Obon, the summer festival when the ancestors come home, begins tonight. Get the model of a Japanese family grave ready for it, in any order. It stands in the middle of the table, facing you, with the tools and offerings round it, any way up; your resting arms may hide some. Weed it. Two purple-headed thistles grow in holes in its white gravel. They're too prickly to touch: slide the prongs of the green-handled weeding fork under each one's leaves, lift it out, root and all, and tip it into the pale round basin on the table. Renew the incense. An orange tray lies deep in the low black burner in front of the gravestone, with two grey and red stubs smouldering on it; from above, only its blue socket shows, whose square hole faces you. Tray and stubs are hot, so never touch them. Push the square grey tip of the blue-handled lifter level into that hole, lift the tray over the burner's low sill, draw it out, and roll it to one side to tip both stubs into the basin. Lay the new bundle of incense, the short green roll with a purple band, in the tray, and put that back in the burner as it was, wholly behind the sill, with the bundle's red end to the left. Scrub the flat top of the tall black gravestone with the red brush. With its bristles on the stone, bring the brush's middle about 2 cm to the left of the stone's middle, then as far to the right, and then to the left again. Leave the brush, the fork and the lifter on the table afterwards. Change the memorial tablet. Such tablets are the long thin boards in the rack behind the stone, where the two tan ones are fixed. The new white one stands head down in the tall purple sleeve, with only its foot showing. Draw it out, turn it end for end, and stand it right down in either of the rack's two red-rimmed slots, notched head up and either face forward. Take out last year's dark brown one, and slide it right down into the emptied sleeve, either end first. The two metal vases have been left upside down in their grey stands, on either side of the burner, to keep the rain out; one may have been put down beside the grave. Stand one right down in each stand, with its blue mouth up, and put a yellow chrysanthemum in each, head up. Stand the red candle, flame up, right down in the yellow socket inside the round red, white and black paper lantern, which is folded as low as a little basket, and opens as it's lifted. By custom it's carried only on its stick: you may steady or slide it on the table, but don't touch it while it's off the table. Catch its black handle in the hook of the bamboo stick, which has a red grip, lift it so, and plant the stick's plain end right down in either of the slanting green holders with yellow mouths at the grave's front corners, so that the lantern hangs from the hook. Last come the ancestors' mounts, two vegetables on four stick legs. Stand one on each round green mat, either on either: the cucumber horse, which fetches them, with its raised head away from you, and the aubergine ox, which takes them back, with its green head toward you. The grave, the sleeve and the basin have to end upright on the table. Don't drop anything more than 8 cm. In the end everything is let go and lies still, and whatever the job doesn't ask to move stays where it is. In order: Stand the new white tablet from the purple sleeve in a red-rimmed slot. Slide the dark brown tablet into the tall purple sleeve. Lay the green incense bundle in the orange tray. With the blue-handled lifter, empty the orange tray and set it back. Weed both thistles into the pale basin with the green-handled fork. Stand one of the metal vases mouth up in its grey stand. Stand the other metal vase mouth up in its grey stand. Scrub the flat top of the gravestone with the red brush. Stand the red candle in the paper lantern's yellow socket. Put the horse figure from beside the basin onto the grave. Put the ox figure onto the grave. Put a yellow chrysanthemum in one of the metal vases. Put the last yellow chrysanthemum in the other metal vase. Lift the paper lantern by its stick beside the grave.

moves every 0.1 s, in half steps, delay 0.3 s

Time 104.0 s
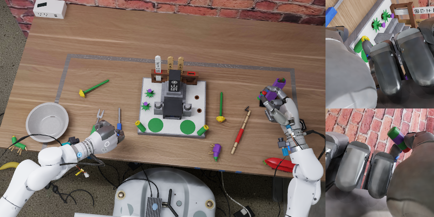C568 R585758369415474545464467413011e584781230 L453805349491566575596485525027e378744238

L513566509513514513500
L510542501507508505500
L508534501505508506500
L505530508507508507500
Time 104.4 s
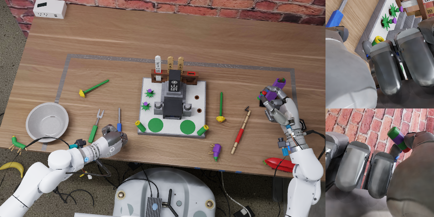C568 R585758369415474545464467413011e584781230 L454816351492558581598492515027e378745241

L505532506507506507500
L504526504505506506500
L504522504504506504500
L503518506504504504500
